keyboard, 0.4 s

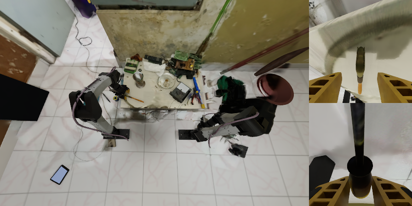R 435 860 -28, -21 89 -39, 94 8 -33, 26. L -247 715 264, 28 95 -15, 34 5 94, 46. Camera 943, 0 97 26, 100 0 0

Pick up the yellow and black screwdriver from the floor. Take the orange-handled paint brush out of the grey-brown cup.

R> d21 r93 w19 x26 L> a72 f2 w13 i2 q1 j5 z14
